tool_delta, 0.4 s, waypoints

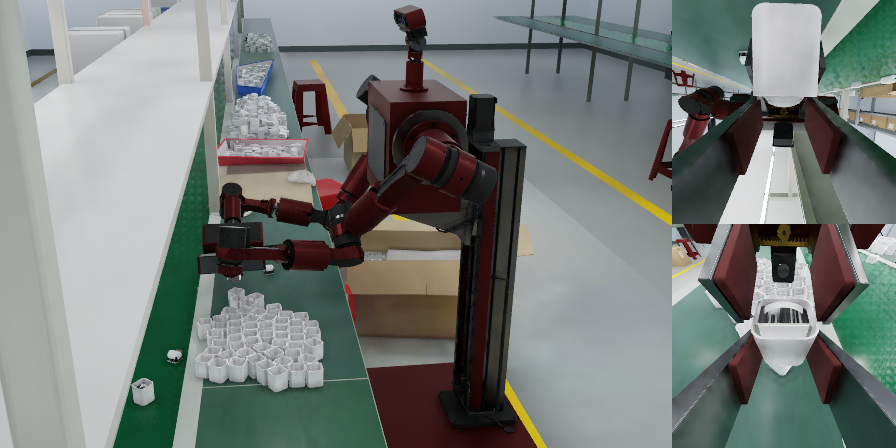R -265 780 1790, 11 46 -88, -99 0 -12, 34. L -264 743 1779, -11 30 95, -99 3 -12, 34. Base. Camera 868, 0 34 94, 100 0 0

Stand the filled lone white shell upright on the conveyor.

R500503498488500506466 L490499482500500500510 B500500500
